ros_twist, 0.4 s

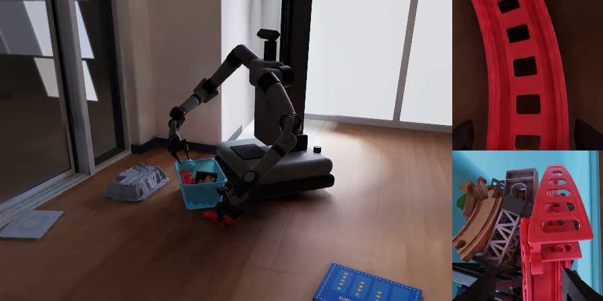R 471 -5 194, -22 63 -74, 94 -6 -34, 41. L 379 352 42, 4 -43 -90, -100 -9 0, 63. Base. Camera 888 1773 908, -32 -88 -34, -94 34 0

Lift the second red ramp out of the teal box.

right_twist: {linear: {x: -0.001, y: 0.001, z: -0.001}, angular: {x: 0.00, y: 0.00, z: 0.00}}
right_gripper: {position: 0.041}
left_twist: {linear: {x: 0.017, y: 0.004, z: 0.075}, angular: {x: -0.02, y: -0.02, z: -0.01}}
left_gripper: {position: 0.063}
cmd_vel: {linear: {x: 0.000, y: 0.000}, angular: {z: 0.000}}
